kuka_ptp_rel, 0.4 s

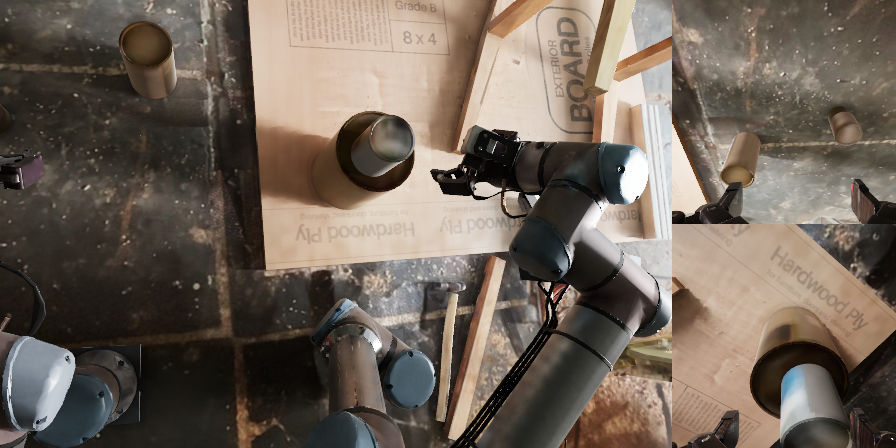R joints 51 -114 105 -85 -67 -77, 410 -328 383, 31 26 -91, -64 77 0, 87. L joints 72 -127 112 -104 -81 -16, 373 365 426, 51 -1 -86, 0 100 -1, 88. Camera 185 97 1118, 14 -27 -95, -3 -96 27

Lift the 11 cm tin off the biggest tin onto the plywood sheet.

R: PTP_REL {A1 2.58, A2 5.23, A3 -2.47, A4 3.73, A5 1.91, A6 -14.38}
